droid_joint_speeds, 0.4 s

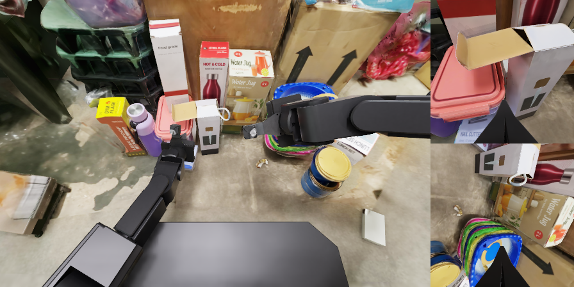R joints -67 44 97 -117 -18 14 61, 516 -121 417, 60 18 -78, 75 23 62, 0. L joints 4 -10 -27 78 14 15 -7, 580 123 244, 93 -14 -35, -15 -99 1, 0. Torso joints 301. Base. Camera 221 22 805, 51 -1 -86, 0 -100 1

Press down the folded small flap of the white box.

[0.00, 0.00, 0.00, 0.00, 0.01, 0.01, 0.00, 1.00, 0.30, 0.06, 0.01, -0.26, 0.02, -0.04, -0.10, 1.00, 0.000, 0.000, 0.000, 0.000]
